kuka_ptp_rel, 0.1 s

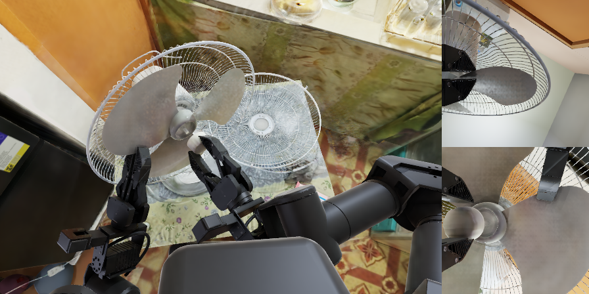R joints -59 -37 86 -155 -50 65 -66, 345 73 373, 81 58 -14, 47 -48 74, 47. L joints 50 28 -9 -135 37 -38 -9, 313 197 406, 88 -22 42, -41 -81 42, 11. Camera 143 21 898, 35 1 -94, 2 -100 0

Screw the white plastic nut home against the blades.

R: PTP_REL {A1 -0.01, A2 0.61, A3 -0.04, A4 0.33, A5 -0.06, A6 0.28, A7 -0.15}
R: GRIP(32.4)
L: GRIP(0.0)
